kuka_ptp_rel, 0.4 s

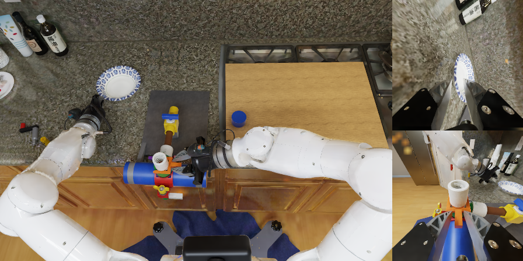R joints 53 -65 -60 -119 112 -14 25, 349 121 169, 6 86 -50, 100 -7 1, 23. L joints 142 42 -97 -82 155 -4 -12, 676 436 66, 88 4 -47, 46 -29 84, 24. Camera -12 0 1031, 49 6 -87, 0 -100 -7

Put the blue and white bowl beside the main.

R: PTP_REL {A1 5.89, A2 3.99, A3 -1.29, A4 -0.52, A5 0.96, A6 3.66, A7 4.93}
L: GRIP(23.6)
